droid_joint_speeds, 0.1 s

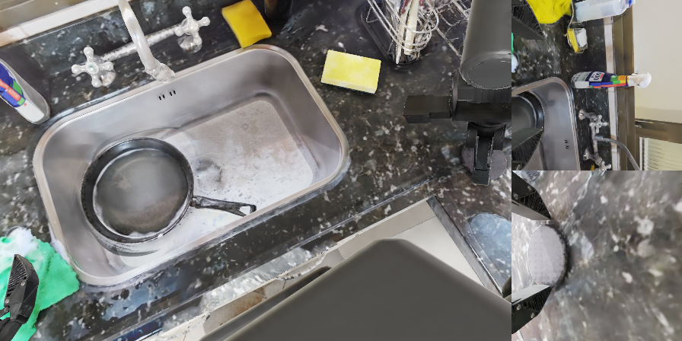R joints -159 -65 179 -127 -90 84 5, 178 -498 168, -35 -33 -88, 68 -73 0, 87. L joints 33 18 52 -157 45 55 -23, 371 337 314, 92 -25 -29, -26 -97 1, 108. Camera 146 24 821, 31 -15 -94, -45 -89 0

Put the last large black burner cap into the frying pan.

[-0.45, 0.07, 0.00, -0.17, 0.00, 0.27, 0.27, 0.31, 0.00, 0.00, 0.00, 0.00, 0.00, 0.00, 0.00, 0.00]
